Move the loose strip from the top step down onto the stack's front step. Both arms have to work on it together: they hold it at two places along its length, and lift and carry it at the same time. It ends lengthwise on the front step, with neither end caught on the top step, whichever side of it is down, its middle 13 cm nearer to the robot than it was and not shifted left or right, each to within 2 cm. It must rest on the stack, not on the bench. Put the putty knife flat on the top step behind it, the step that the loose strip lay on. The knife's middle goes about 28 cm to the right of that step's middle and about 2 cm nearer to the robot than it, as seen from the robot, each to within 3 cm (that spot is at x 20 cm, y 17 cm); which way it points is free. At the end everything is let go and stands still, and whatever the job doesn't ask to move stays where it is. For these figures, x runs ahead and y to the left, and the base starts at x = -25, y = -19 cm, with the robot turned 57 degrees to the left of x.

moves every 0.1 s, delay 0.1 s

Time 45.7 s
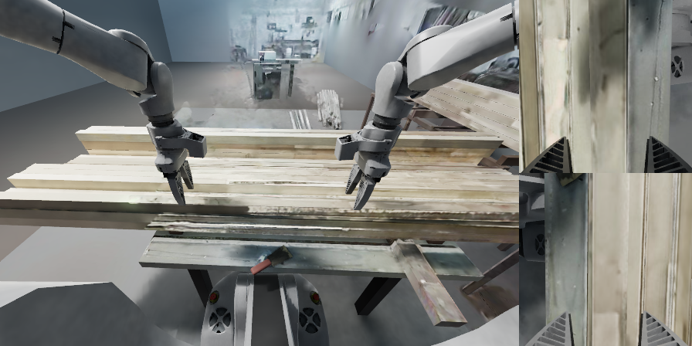C536 R572602359499600495508505600061e617486296 L442604361503600502496502400066e415471299 E500536

R494486498 L499488498
R491491497500499500500e500500500 L499490497
R488495495500498500500e499502502 L499490496
R488500493500498499500 L499490495
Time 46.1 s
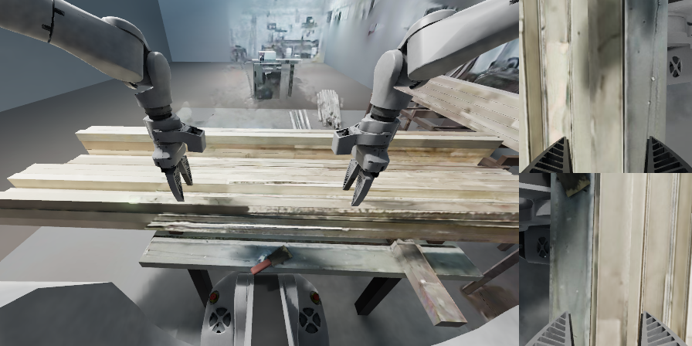C536 R568598358498600496506504600061e616484295 L442599361503600502496502400066e415469297 E500536

R488501494500498499500 L498491494
R487501494500498500500 L498491494
R487500494500498500500 L499490494
R486500493500497500500 L499490495
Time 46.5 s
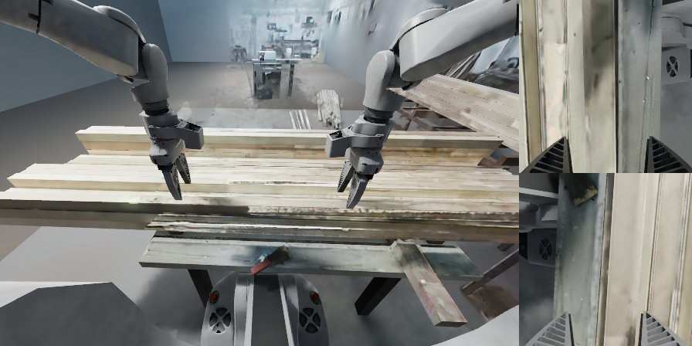C536 R563598355499600496503504600061e615484297 L442596359503600502496502400066e414467294 E500536

R488500494 L499492495
R488500494500498499500 L499494495
R488500494 L499495494
R487501494500498500500e497502505 L499495494
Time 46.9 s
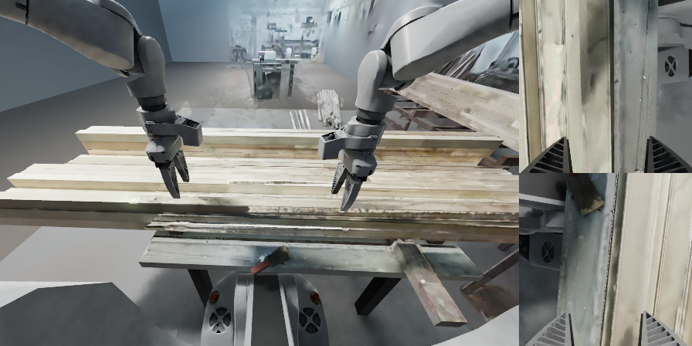C536 R558598353499600496500504600061e613483298 L442593357503600502496503400066e413465292 E500536

R487501494500498500500e497503504 L500495494
R487501493500498500500 L500495494
R487500493500497499500 L500495493
R487500494 L500495493
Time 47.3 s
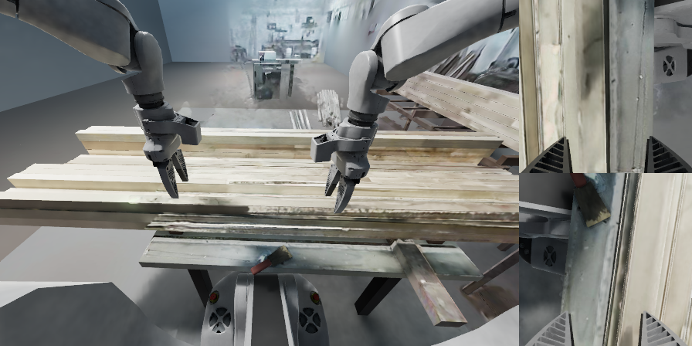C536 R552598350499600496497504600061e611483300 L442591356503600503496503400066e413464290 E500536

R489501495500498500500 L500495494
R489501494500498500496 L500497496
R487500493501498500500 L500499497
R487500493501498499500 L500500497
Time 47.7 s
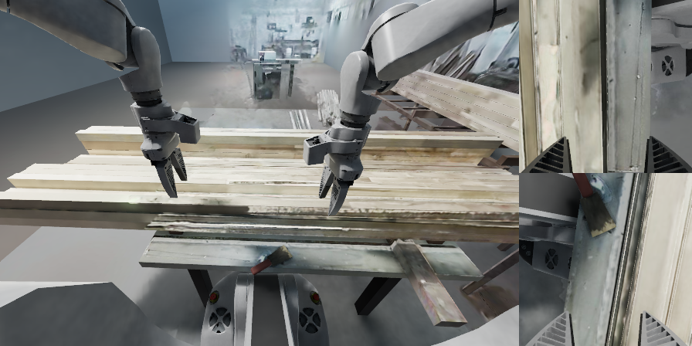C536 R547598348499600496494504600059e609483302 L442590355503600503496503400066e412464289 E500536

R487501493500498499500 L500500497
R487501494500497500500e494504507
R487501494e495505507
R488501494500498499500
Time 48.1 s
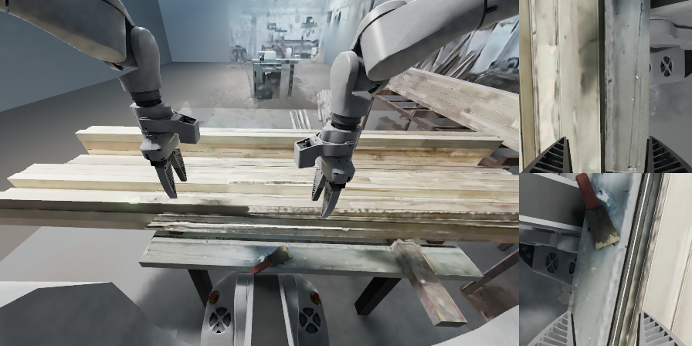C536 R541598346499600496490504599057e606482304 L442590354503600502496502400066e412464289 E500536

R490501494
R489501494500498500500
R488501494500497500500
R487500493 Le505497500
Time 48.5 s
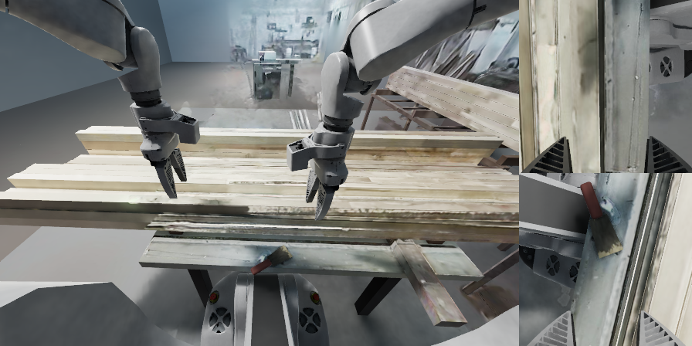C536 R537598344499600496488504599057e603483306 L442590354503600502496502400066e412463289 E500536

R486500493500498499500 Le505497500
R487501493500498499500 L501498503
R487501493500497500500e493505507 L500499502
R487501493e493505507
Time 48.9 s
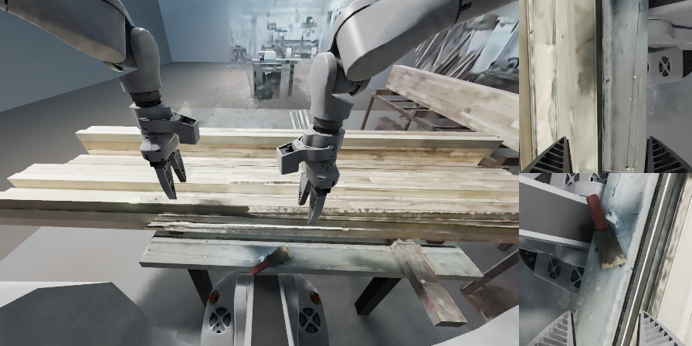C536 R531598341500600496484504599057e600482309 L441590353503600502497502400066e413463289 E500536

R491502495500498499500
R490501494
R487500494500498500500
R487500495500497500500
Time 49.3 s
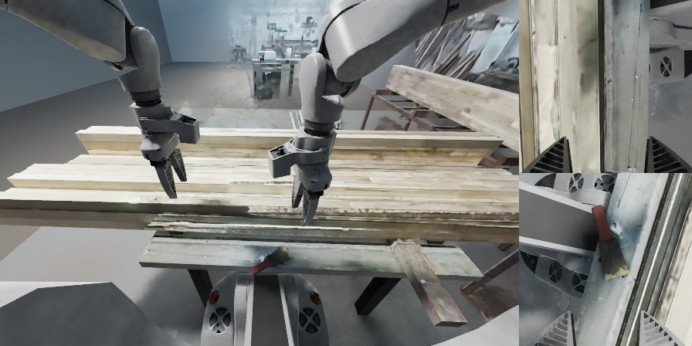C536 R526598338500600496482504598057e596483311 L442590354503600502496502400066e413463289 E500536

R487500494
R486500493500498500500
R487501494500498500500
R487501495500498499500
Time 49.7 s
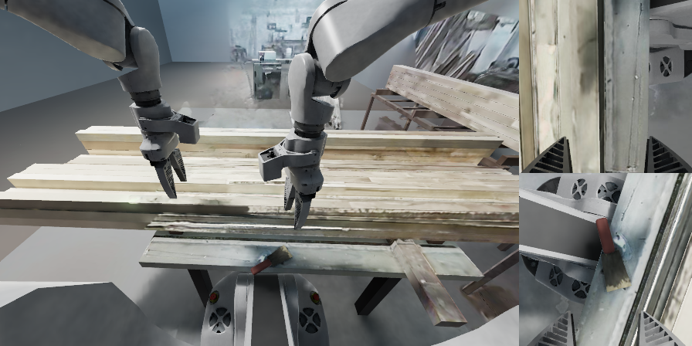C536 R521598336500600496478504597057e593483313 L441590354503600502496502400066e413463289 E500536

R489500495500498499500
R488501495501498500495e492506506
R487501495501498500495e492507506
R488503492499498499500
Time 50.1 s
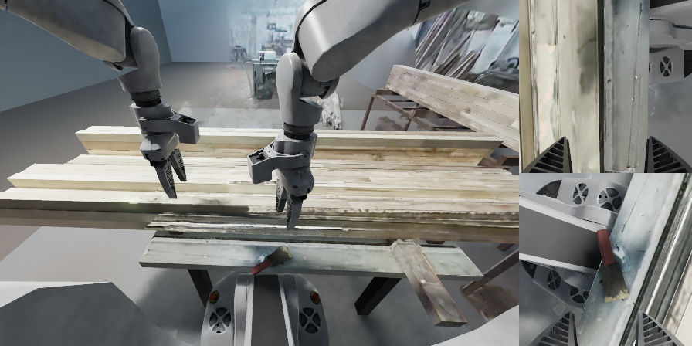C536 R516598334500600497475503597053e588484315 L441590354503600502496502400066e413463289 E500536

R488502493499498499500
R487501493500498500500
R487501493500497500500
R487502494
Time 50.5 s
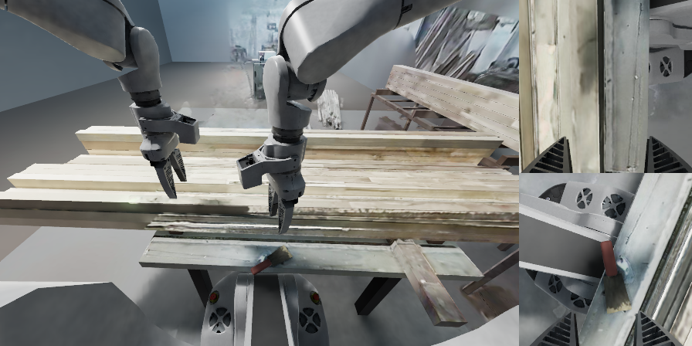C536 R510598331500600496472504596052e584485317 L441590354503600502496502400066e413463289 E500536

R488501494500498500500
R491506496500498500500
R493511498500498500500
R493514498500497500500
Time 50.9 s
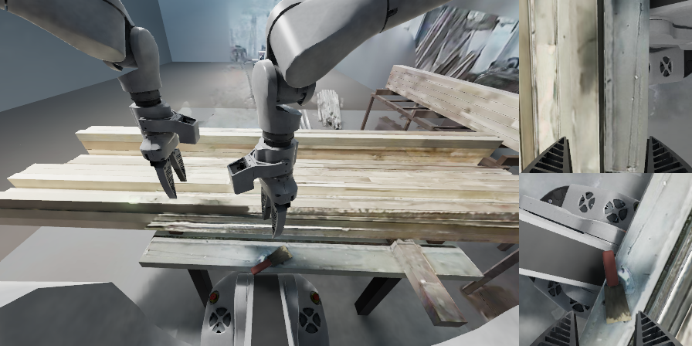C536 R506600329500600496469504595052e580486318 L441590354503600502496502400066e413463289 E500536

R492514498501497500500
R493514499501497500500
R494514498
R493515499500497500500
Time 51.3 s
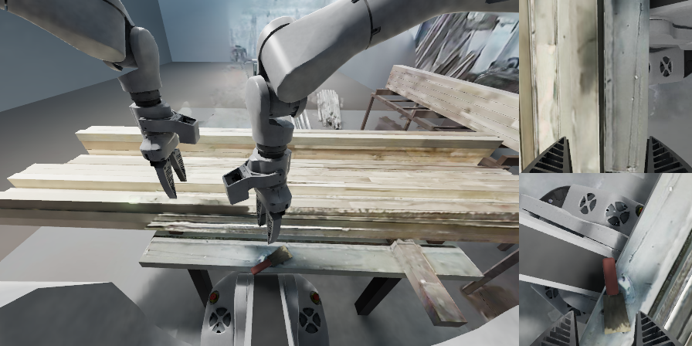C536 R503605328500600496466504594052e577489320 L441590354503600502496502400066e413463289 E500536

R496510499
R498510500
R500513502500499499500
R500516503500498500500
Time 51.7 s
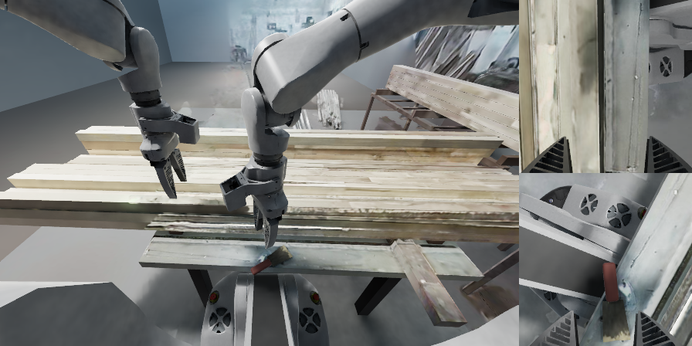C536 R502609328501600496464504593052e575492322 L441590354503600502496502400066e413463289 E500536

R499517502
R499516501501498500500
R500516502
R500516502500498500500e499515504
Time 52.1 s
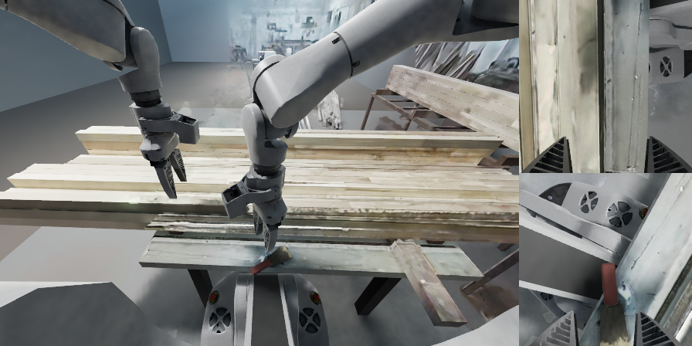C536 R502615328501600496462504592052e575495323 L441590354503600502496502400066e413463289 E500536

R499514502e500515503
R500514499499499500496
R500515501500498500500
R500516501
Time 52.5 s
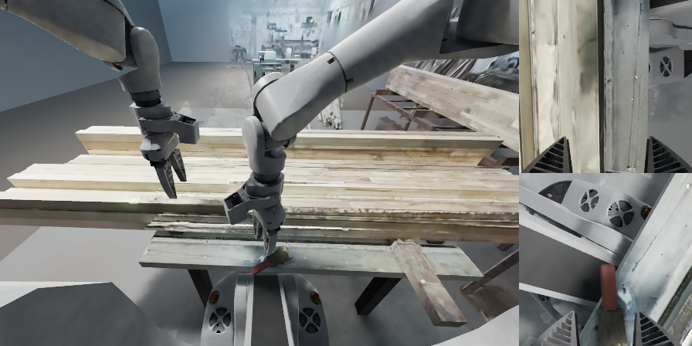C536 R502621329501600496460504592049e574500324 L441590354503600502496502400066e413463289 E500536

R499516502501498500500
R500515502
R500513501
R499511501500498500500
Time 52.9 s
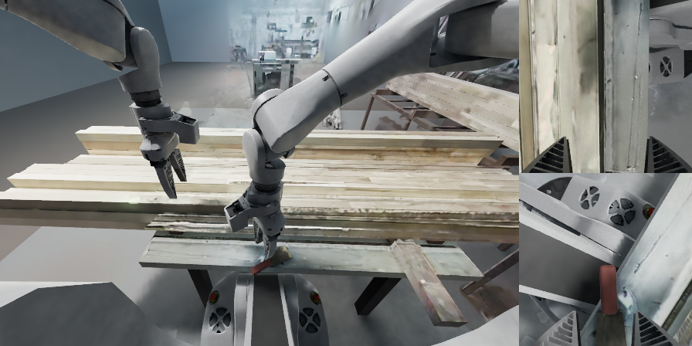C536 R502626329501600496458504591048e574503325 L441590354503600502496502400066e413463289 E500536

R499511502
R500510501
R500508500
R500507501
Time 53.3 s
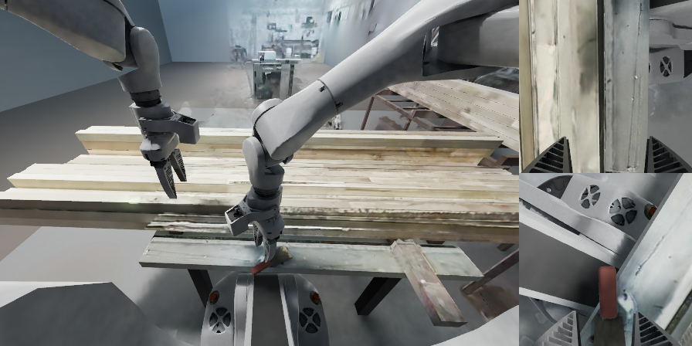C536 R502630329501600496457504590048e573506325 L441590354503600502496502400066e413463289 E500536

R500507502501498500500
R500507502
R499507501e501509501
R499506501e502509501
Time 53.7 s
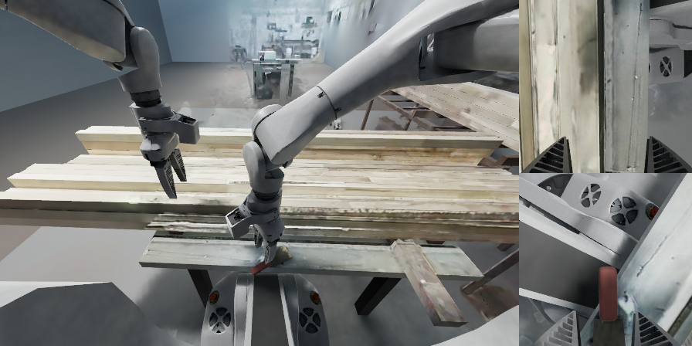C536 R502632330501600496456504590048e573507325 L441590354503600502496502400066e413463289 E500536

R500505501
R500505502
R500505502
R501505502500499500500
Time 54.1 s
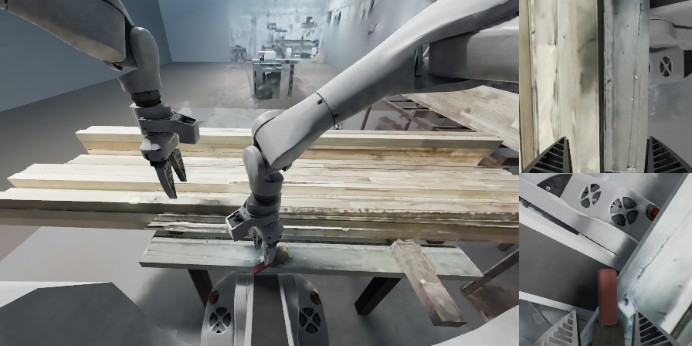C536 R502634329501600496456504590048e573510326 L441590354503600502496502400066e413463289 E500536

R501506503
R500506501
R500506500
R500506501
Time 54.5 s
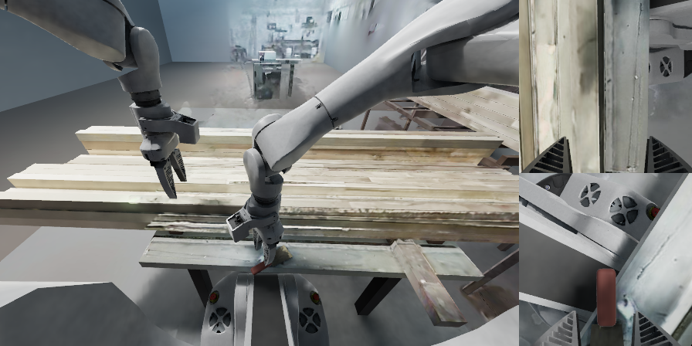C536 R502636330501600496455504589048e573511326 L441590354503600502496502400066e413463289 E500536

R500504501
R500502501
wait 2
R500512502501498500500
R501523502
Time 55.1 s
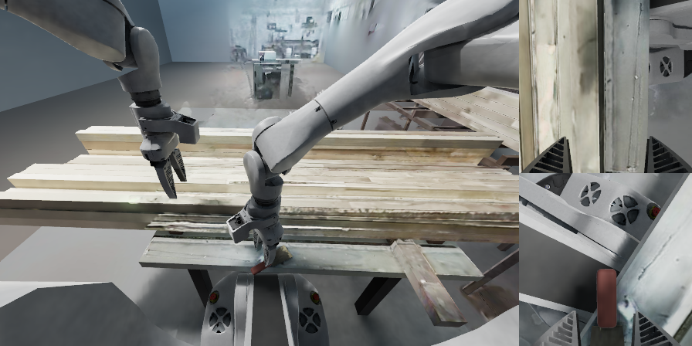C536 R502638330501600496455504589048e572513326 L441590354503600502496502400066e413463289 E500536

R500529501
R500531501
R499524500
R499516499
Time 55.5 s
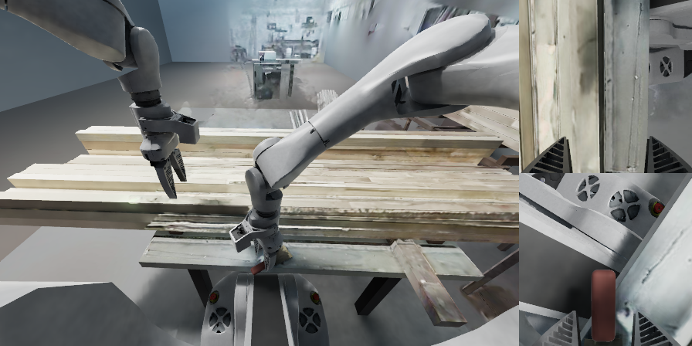C536 R503648331501600497454504589048e571519326 L441590354503600502496502400066e413463289 E500536

R499507500500499499460
R500502500500499499460
R500500500500500500473e502504499
R501500500500500500480e503504499
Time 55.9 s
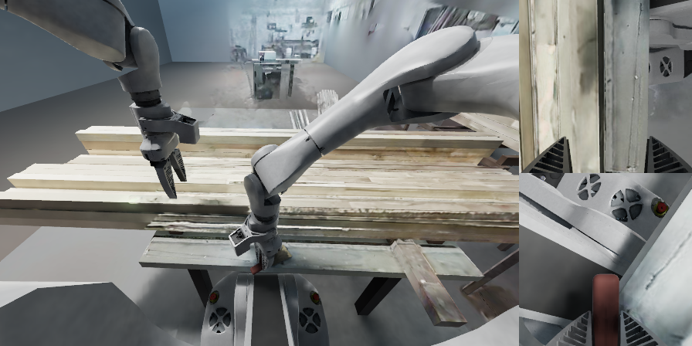C536 R502651331502600497453504588022e570521326 L441590354503600502496502400066e413463289 E500536

R501500500500500500480
R501500500500500500480
R500489499
R500477498
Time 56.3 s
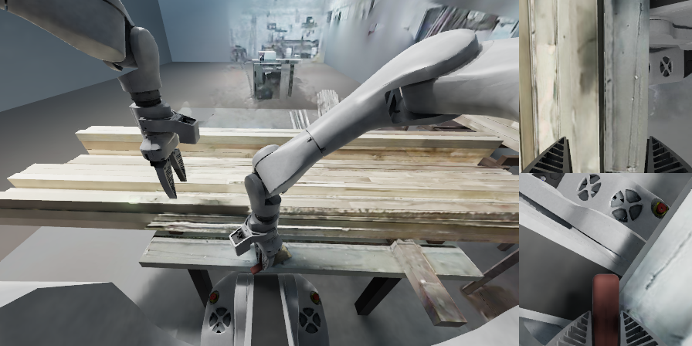C536 R502651331502600496453504588022e571521326 L441590354503600502496502400066e413463289 E500536

R500462497
R502454497
R502469500
R502488503e503497499
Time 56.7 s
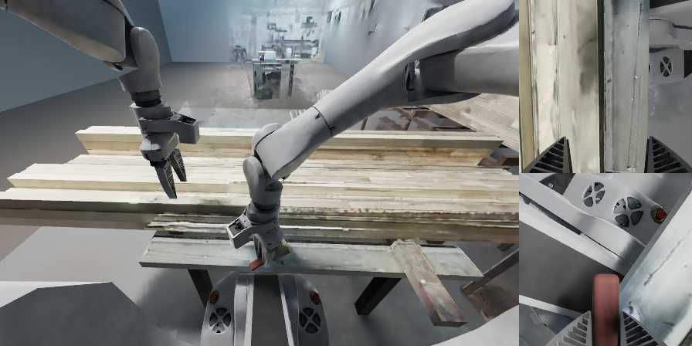C536 R502638329501600496453504588022e573514326 L441590354503600502496502400066e413463289 E500536

R501497501e502504500
hold
hold
R500498501
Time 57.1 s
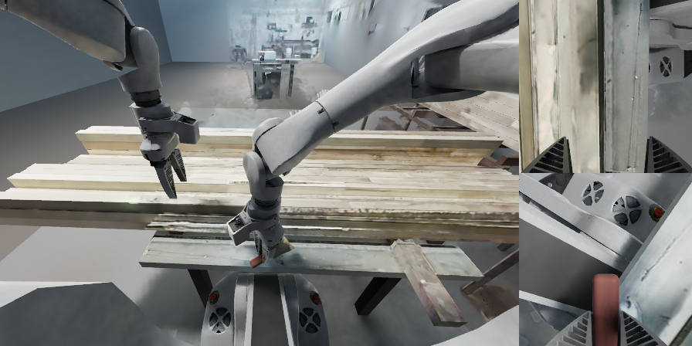C536 R502637329502600496453504588022e574513326 L441590354503600502496502400066e413463289 E500536

hold
hold
R500484501500503500490
R500469500500506500490
R501453501500510500490
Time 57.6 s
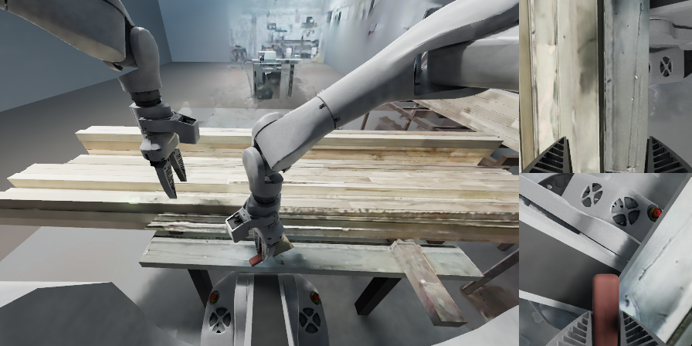C536 R502633329501600496455504589022e574511326 L441590354503600502496502400066e413463289 E500536

R502445501501512499490
R503442503501512499490
R504442504501512499490
R513446511501512500490
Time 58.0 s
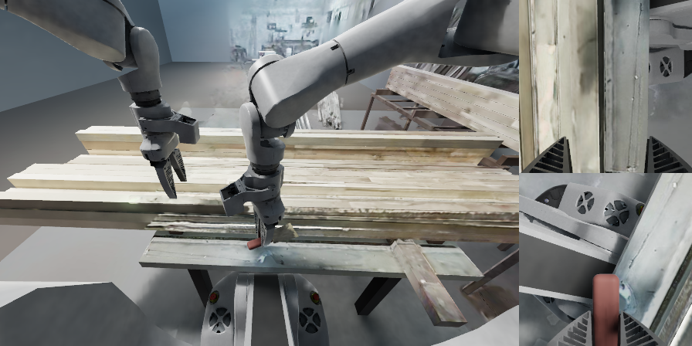C536 R502611329501600496470504595022e576501324 L441590354503600502496502400066e413463289 E500536

R521451519501513500490
R526470523500510500490e522470485
R527486526500506500490e522477486
R526492526501504501490
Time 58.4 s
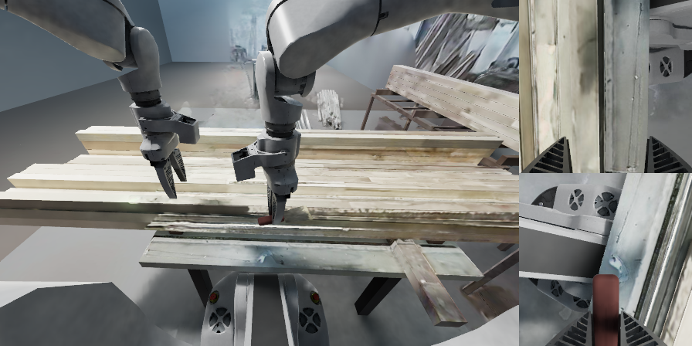C536 R510597336502600495484505599022e582491320 L441590354503600502496502400066e413463289 E500536

R516494518501503501490
R517497516500503501490
R523499521500503501490
R527499525500504501490
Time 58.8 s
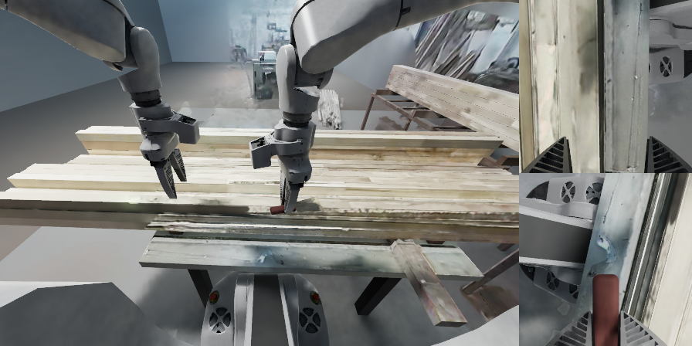C536 R519595344501600496488504599022e589488317 L441590354503600502496502400066e413463289 E500536

R517498516
R517498516501502500490
R523499521501503500490
R528499525500504501490
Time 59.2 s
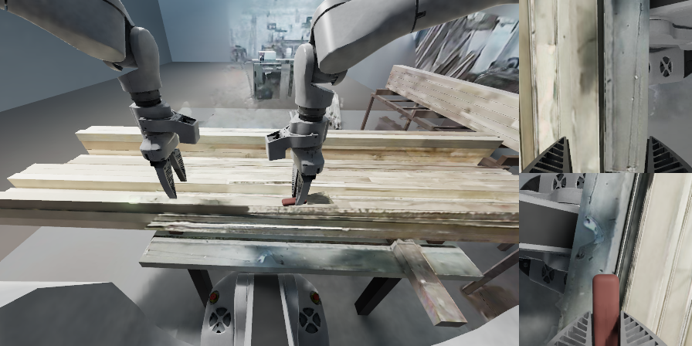C536 R528595351501600496492504600022e595488314 L441590354503600502496502400066e413463289 E500536

R518498516
R517498516500502501490
R523499521500502500490
R528499525501504500490
